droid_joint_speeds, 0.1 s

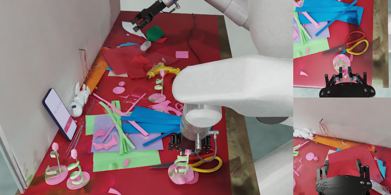R joints -6 13 23 -116 -15 54 53, 459 -313 178, 76 25 -59, 29 -96 -3, 71. L joints -56 95 86 -120 -24 12 -52, 242 288 128, 4 -43 -90, -100 -7 -1, 14. Camera 273 820 661, 10 -80 -59, -99 -13 0

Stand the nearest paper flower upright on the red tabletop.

[0.00, 0.00, 0.00, 0.00, 0.00, 0.00, 0.00, 0.00, 0.20, 0.53, 0.29, -0.36, 0.19, -0.31, 0.32, 0.85]
